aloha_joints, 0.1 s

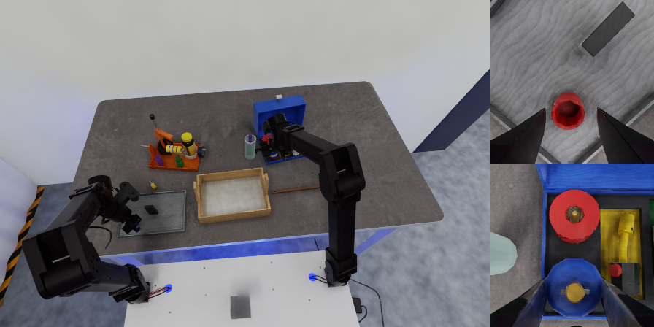R joints 16 117 85 -29 3 6, 476 -169 49, 45 9 -89, 17 -98 -1, 45. L joints 19 82 43 -46 8 62, 227 354 32, 11 -11 -99, -70 -72 0, 45. Camera -127 -16 881, 55 -4 -83, -8 -100 -1
[0.331, 1.427, 0.756, -0.809, 0.146, 1.089, 0.51, 0.287, 2.051, 1.487, -0.507, 0.057, 0.103, 0.51]

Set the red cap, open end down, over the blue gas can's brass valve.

[0.328, 1.440, 0.747, -0.778, 0.146, 1.084, 0.50, 0.286, 2.055, 1.471, -0.493, 0.057, 0.104, 0.00]
